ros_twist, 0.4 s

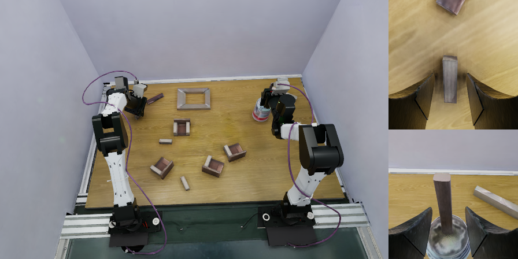R 518 -298 168, 100 3 -6, 3 -100 2, 45. L 549 338 18, 45 -24 -86, -46 -89 1, 44. Camera -171 49 970, 53 0 -85, -4 -100 -2

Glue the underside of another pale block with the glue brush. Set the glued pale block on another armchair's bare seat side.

right_twist: {linear: {x: 0.001, y: 0.002, z: 0.002}, angular: {x: 0.02, y: 0.00, z: 0.01}}
right_gripper: {position: 0.000}
left_twist: {linear: {x: 0.000, y: 0.000, z: 0.000}, angular: {x: 0.00, y: 0.01, z: 0.01}}
left_gripper: {position: 0.000}
